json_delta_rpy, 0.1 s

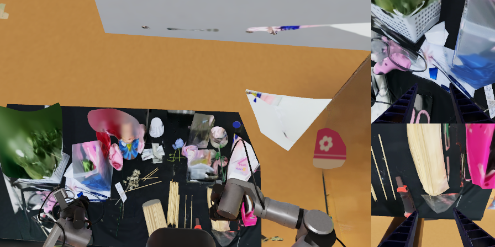R 279 -186 132, 0 0 -100, 0 -100 0, 59. L 338 441 123, 61 34 -72, 55 -83 8, 56. Camera 47 -34 1371, 48 1 -88, 4 -100 1

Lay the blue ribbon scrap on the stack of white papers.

{"right": {"grip": 0.58}, "left": {"position": {"x": 0.1, "y": -1.5, "z": 1.8}, "grip": 0.58}}
